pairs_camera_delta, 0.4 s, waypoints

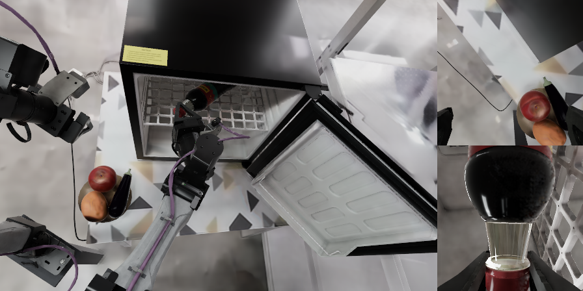R -100 -89 637, -33 -83 44, -23 52 82, 30. L -347 -68 584, 5 3 100, 84 54 -6, 90. Camera 871, 22 -43 -88

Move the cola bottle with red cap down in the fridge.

R: position x=+1 y=-4 z=-13 rotation rx=+2.6 ry=+1.8 rz=-0.8 grip=-30 | L: position x=+0 y=+0 z=+0
